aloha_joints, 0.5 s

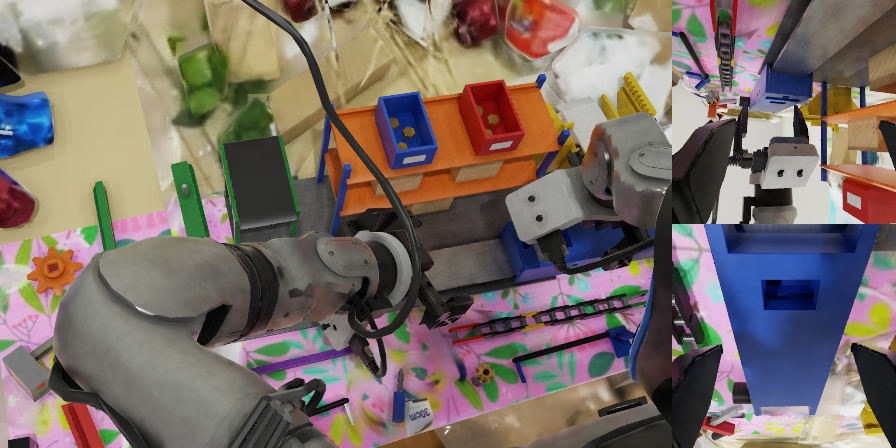R joints -57 -50 71 3 -12 53 65, 257 -220 43, -2 -25 -97, 100 -6 0, 73. L joints -86 46 -117 -3 106 6 7, 248 -35 85, 17 -76 -62, 97 23 -2, 82. Camera 20 194 715, 40 -21 -89, -28 -95 10
[-1.500, 0.806, -2.035, -0.052, 1.841, 0.098, 0.119, 1.00, -0.993, -0.871, 1.236, 0.060, -0.218, 0.927, 1.131, 0.89]

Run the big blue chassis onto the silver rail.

[-1.563, 0.848, -2.126, -0.134, 1.627, 0.095, 0.033, 1.00, -1.018, -0.950, 1.192, -0.100, -0.200, 1.000, 1.178, 0.90]
